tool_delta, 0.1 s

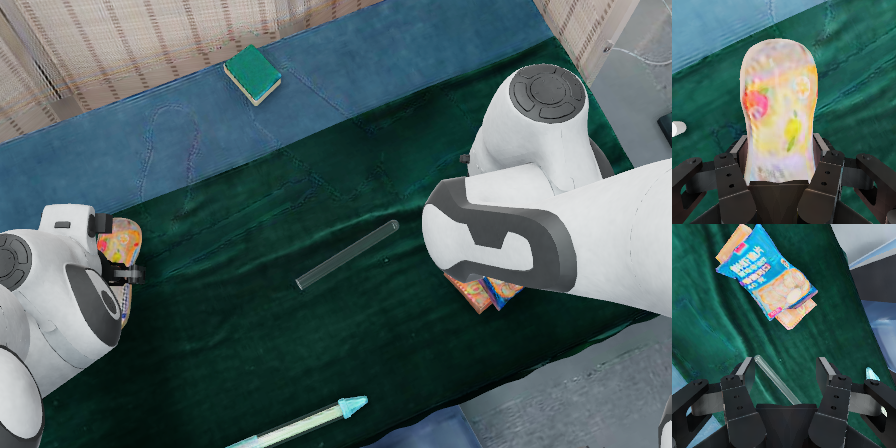R 189 964 348, -1 100 0, -8 0 -100, 55. L -338 1159 318, 10 97 22, 100 -9 -4, 53. Camera 1252, 0 94 33, 100 0 0

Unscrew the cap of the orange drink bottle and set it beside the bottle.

R496502501500500501500 L495519494493487486460
